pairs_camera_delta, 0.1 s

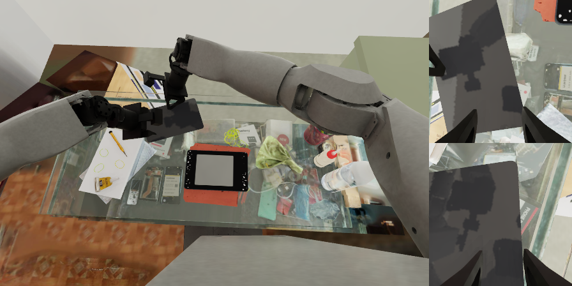R -165 -146 769, -42 58 70, -25 -82 52, 39. L -202 -52 688, 41 12 91, 4 99 -15, 43. Base. Head 0 69. Camera 702, 0 -36 -93

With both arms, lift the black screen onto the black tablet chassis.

R: position x=+0 y=+0 z=+0 rotation rx=-0.1 ry=+0.0 rz=+0.0 grip=+1 | L: position x=+26 y=+8 z=+12 rotation rx=-0.8 ry=-0.3 rz=-6.3 grip=+1 | base forward=+0 left=+0 turn_left=+0.0
